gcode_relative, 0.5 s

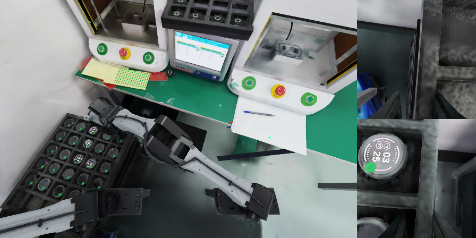R 314 351 -91, 13 57 -81, 98 -22 0, 25. L -62 605 -88, 16 37 -92, 98 -20 8, 31. Camera 52 2 569, 42 0 -91, 0 -100 0

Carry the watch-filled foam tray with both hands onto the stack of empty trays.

T1 G91 G1 X-5.1 Y-15.1 Z47.7 A-0.3 B0.3 C0.4 S25.0
T2 G91 G1 X-7.7 Y-12.9 Z57.0 A0.4 B0.2 C-0.2 S31.3
